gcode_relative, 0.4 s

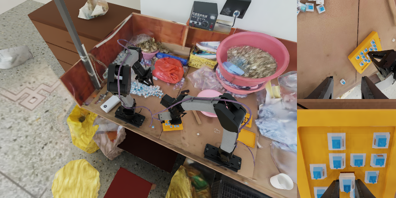R 80 30 34, 1 2 -100, 86 51 2, 14. L 193 244 176, 0 -62 -79, 1 -79 62, 25. Camera -353 0 928, 49 23 -84, 43 -90 0

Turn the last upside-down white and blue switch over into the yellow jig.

T1 G91 G1 X-0.5 Y-0.6 Z-2.1 A-0.6 B-0.6 C0.0 S7.6
T2 G91 G1 X0.0 Y0.0 Z0.0 A0.0 B0.0 C0.0 S24.1
